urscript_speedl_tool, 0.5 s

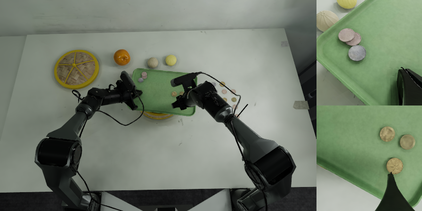R 97 787 321, -13 95 28, 92 1 38, 37. L -97 831 376, 64 66 39, 53 0 -85, 0. Camera 912, -2 93 36, 100 2 0

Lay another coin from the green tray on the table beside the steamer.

speedl(in_tool([-0.002, 0.000, 0.007, 0.00, 0.00, 0.00]), a=5) # right
rq_move(160) # right
speedl(in_tool([0.000, 0.000, 0.000, 0.00, 0.00, 0.00]), a=5) # left
rq_move(255) # left
